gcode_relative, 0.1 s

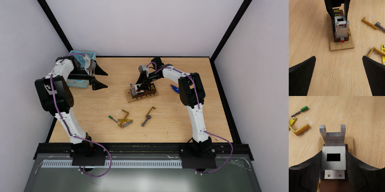R 390 41 98, -29 93 -25, 96 28 -6, 42. L 374 226 193, 13 -96 -24, -99 -14 2, 89. Camera -119 -3 849, 50 0 -86, 0 -100 0

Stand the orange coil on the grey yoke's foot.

T1 G91 G1 X0.0 Y0.0 Z0.0 A0.0 B0.0 C0.0 S56.7
